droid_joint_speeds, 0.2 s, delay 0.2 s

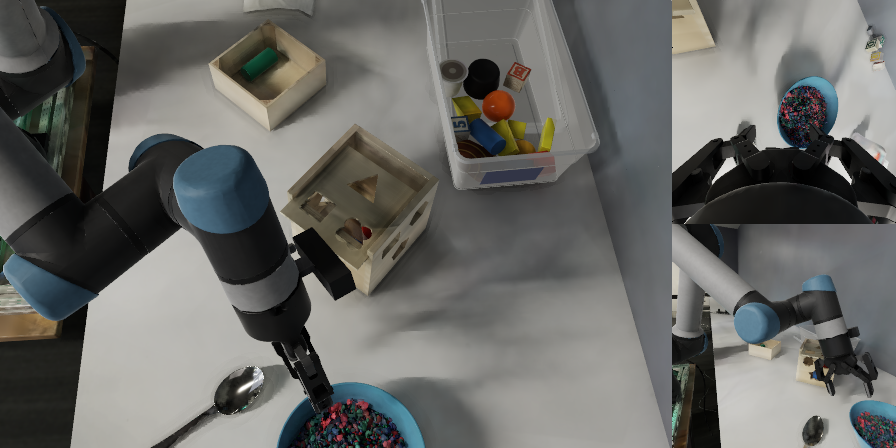R joints -229 -73 104 -147 -96 -78, 513 -432 112, 21 -40 -89, 40 -79 45, 85. Camera 542 -604 841, 2 45 -89, 100 -6 -1

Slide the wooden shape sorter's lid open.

[0.00, -0.06, -0.08, 0.13, 0.00, 0.00, 0.01]
